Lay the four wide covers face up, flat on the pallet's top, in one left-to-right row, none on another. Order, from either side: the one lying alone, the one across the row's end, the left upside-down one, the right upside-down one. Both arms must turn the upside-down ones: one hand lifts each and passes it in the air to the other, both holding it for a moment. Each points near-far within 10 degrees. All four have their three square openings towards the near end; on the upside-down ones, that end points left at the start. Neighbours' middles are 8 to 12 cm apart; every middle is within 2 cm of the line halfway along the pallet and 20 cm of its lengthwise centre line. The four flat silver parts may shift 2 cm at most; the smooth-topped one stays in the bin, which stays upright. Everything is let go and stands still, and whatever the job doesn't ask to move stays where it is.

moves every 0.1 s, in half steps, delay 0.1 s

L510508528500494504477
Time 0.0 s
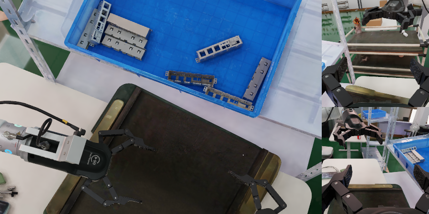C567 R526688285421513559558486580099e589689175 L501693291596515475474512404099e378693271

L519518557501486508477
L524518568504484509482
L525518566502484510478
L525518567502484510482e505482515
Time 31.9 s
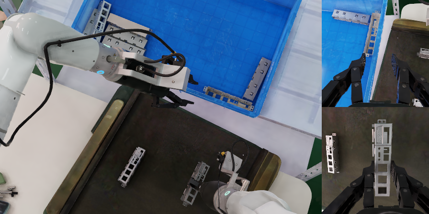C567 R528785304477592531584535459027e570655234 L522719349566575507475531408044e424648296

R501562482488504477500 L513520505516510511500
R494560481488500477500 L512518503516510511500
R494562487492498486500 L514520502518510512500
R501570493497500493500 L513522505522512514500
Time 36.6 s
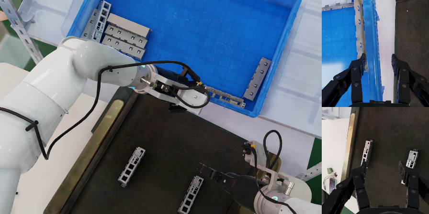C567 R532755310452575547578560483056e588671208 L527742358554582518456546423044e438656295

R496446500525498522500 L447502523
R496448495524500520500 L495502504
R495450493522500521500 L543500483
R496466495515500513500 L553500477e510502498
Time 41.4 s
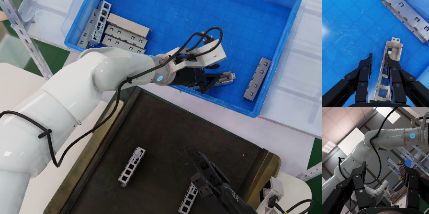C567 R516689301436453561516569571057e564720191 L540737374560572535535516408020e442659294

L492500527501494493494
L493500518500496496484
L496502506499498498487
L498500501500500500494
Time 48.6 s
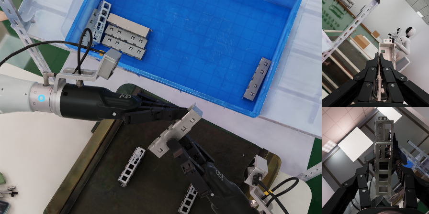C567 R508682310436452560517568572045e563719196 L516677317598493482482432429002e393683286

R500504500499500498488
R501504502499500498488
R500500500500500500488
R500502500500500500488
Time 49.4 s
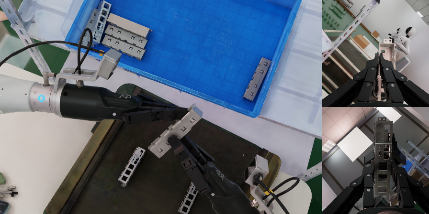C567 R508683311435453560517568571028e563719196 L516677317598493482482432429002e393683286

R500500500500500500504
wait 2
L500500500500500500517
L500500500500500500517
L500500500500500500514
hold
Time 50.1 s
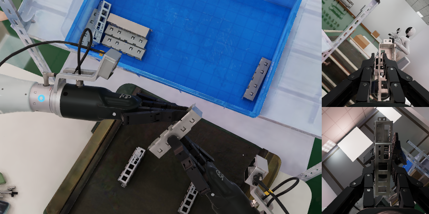C567 R508683310435453560517568571028e563719196 L516677317598493482482432429015e393683286

hold
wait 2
L469502505
L440506509
L448504510
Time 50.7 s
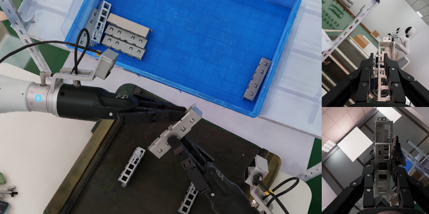C567 R508683310435453560517568571028e564719195 L513678317598493482482432429017e392682286

R515524489494500496500 L463506516503492507505
R528550479487502495500 L468512521506488513505e445478479
R530552478487502495500 L465516524505488515500
R520556487483502490500 L478520525504488518507
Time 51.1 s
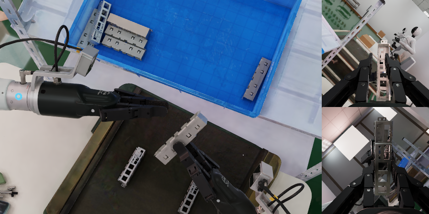C567 R512689308435458563519571568028e566718191 L505679321599498487489433427021e385679283

R519564494476502486500 L490516526508486518506
R516562497477502488500 L493516523507486516500
R516562497479502487500 L493518523507486516506
R516568497476502486500 L492522526507486521506
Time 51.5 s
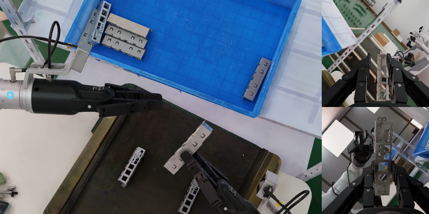C567 R516700307433472569525578557028e572714183 L503682326599510496503435424027e377674280

R518562496477504488500 L491516524508486518500
R516560497479504487500 L489512529509486516505
R516568497476502485500 L486520532508486518500
R517562499478502486500 L486518528508488518500
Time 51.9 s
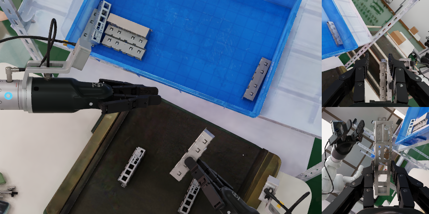C567 R519713306433490573533584543028e577709177 L501686331597522507519439423034e372669276

R520556500480502485500 L485512531510488517500
R520566500477502484500 L479516538509488520500
R521558502480502485500 L480514535507490516500
R519558503480502485500 L479512536510490517505
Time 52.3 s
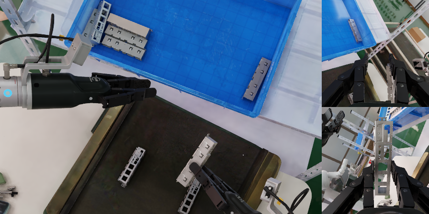C567 R523726305434508574543586528028e582702175 L497690338593534516533446423035e370664275

R519564503477500484500 L473522543509488520505
R518558501482500484500 L475516537510490517500
R519556503482502484500 L472514541510490517500
R519566503477502484500 L466522546510490522500
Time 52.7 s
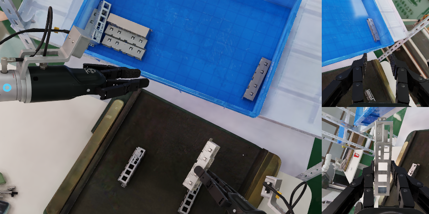C567 R527738306436526572551584515028e586696177 L492694346586544526546455424039e370660276

R519554503482500484500 L472518541508492518500
R519554504482500484500 L476516539508492518500
R518562505477502482500 L468524547507490521500
R513552505482500484500 L474518535506492519500
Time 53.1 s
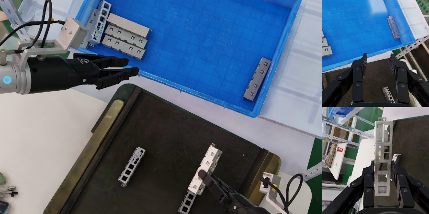C567 R531751306441543568560580501028e589690181 L485698355577553534557465425039e372657277

R511550506484498483500 L475514537506490519500
R516564506477500484500 L472518545508490523500
R514550507483500486500 L479516536506494519500
R512548508482500484500 L479514538504492520500
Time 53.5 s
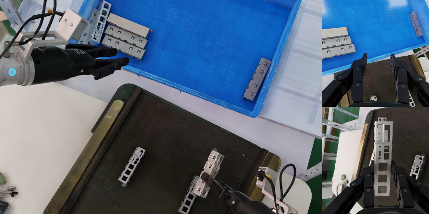C567 R534762306446559561568572490028e590683190 L479702364567562542566477429039e376653280

R516564506476502480500 L470520546504488524500
R510544509484500483500 L480512535504492520500
R512546501482498484500 L483510536504492520500
R517562495475502478500 L472518550505486526500
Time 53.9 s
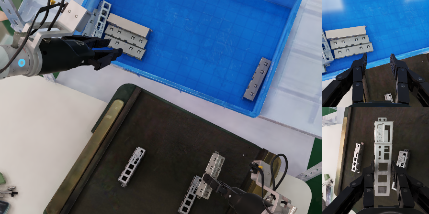C567 R538773306455573552575562479028e589678201 L473705372554569548574488434039e382648284

R517564488473502473500 L471524554508484529500
R512556484474500472500 L481524550510484528500e563486529
R514550472476500471500 L483532547510484526500e565494528
R513546466478502470500 L490538542508484527500
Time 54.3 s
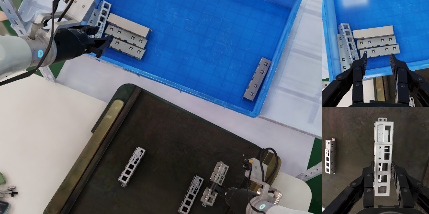C567 R542785303470588537583543465028e584671216 L466709384534574558583505445039e392644288

R514538457477502468500 L489542540510482526500
R512532453479500468500 L491542539511480526500
R511536451479500468500 L496546535511480526500
R512542449479500468500 L499548533511480524500
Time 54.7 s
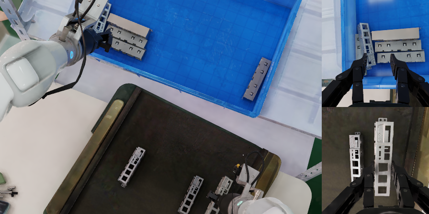C567 R546793294491597523588519456028e576666228 L462715393512573567589522459039e407645293

R505552467486500478500 L503548531512482523500
R501562487495498489500 L500548530512480523500
R501552493e488556499 L500550530512480523500
R498534496e495546493 L503550531512480523500
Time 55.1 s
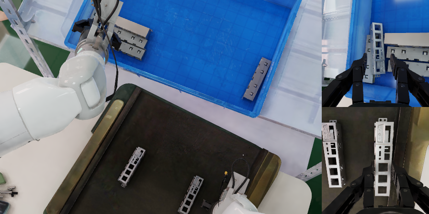C567 R547803288504599515589504455028e567670237 L460723401491567574590538477039e426650296

R500512504500502500515 L506534515506488515500
R503504501500502500515 L514518498501498506500
R497500503500500500512 L506502499
R495498502
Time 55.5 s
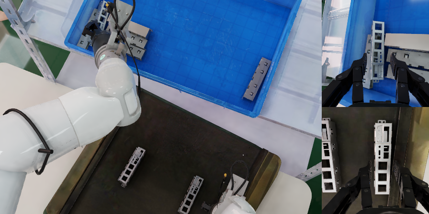C567 R548806287504599515589503454039e566675236 L460728403480563575588546485039e441656294

R496498502
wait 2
R501470506
R505442511
R509440516
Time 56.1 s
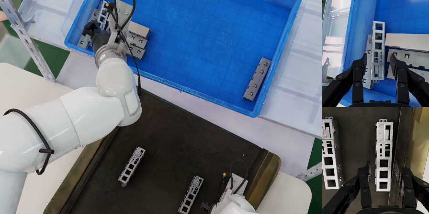C567 R547802288504599515589503454041e567673236 L460728403480562576587546485039e441656294

R514442507e516478491
R514438502e517478488
R516436506
R512460503
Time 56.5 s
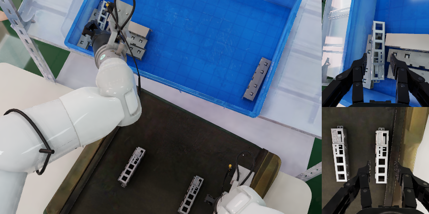C567 R549790290504599515589503455041e569667235 L460728404480562576587546485039e441656294

R509468500
R508468499 Le496510502
R508466503 Le496512502
R507474501 L499502498
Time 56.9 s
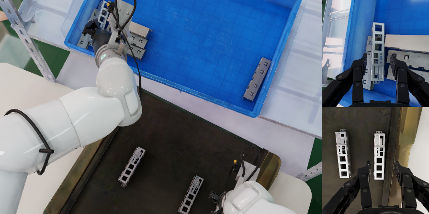C567 R551783291504599515589503454041e570662235 L460728404480562576587546484039e441656294

R506480499 L497500499
R507482501e507502495
R506484499e507504495
R506486499
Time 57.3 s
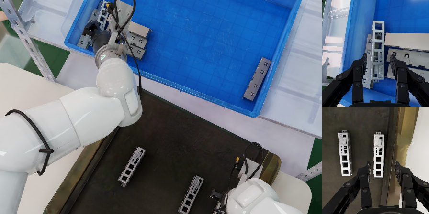C567 R551778291504599515589503454041e571660234 L460728403480562575587546485039e441657294

R506486499
R505486502
R504492500
R504498500
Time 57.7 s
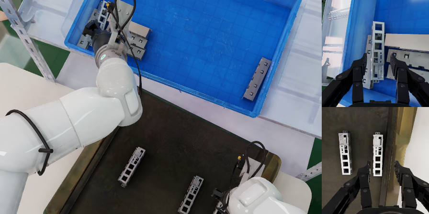C567 R552776291504599515589503455041e571659234 L460728403480562576587546485039e441657294

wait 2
L492510501501500497500
L487520501500500496500
L481524502
L490514502
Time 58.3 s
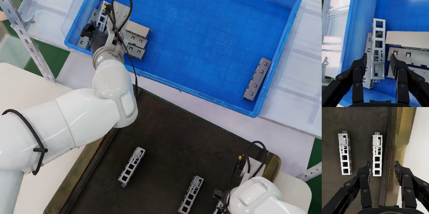C567 R552776291504599515589503455041e571659234 L458730404481563576588545485039e438658295

L495510504499500498500
L496512506
L494514507
L494514507
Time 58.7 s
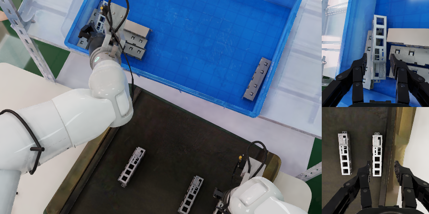C567 R552776291504599515589503454041e571659233 L457733404482563575588544485039e437660295

L496512511
L497508508
L499504503
hold
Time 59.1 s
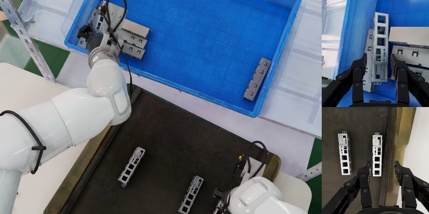C567 R552776291504599515589503454041e571659233 L456735406481563575589544485039e437661295

hold
hold
hold
hold
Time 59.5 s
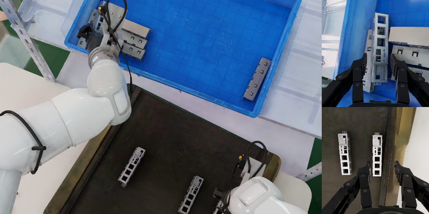C567 R552776291504599515589503454041e571659233 L456735406481563575589544485039e437661295

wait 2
L503500501502500499495
L502500499502500499495
L500500500500500500494
L496500502500500500494
L498500501499500498494
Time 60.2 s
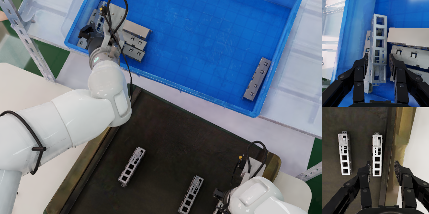C567 R552776291504599515589503454041e571659233 L456735406482563576589544485034e436661295

L500498500499500498494
L498498501500500500494
L500498500500500500494
L500498500500500500495
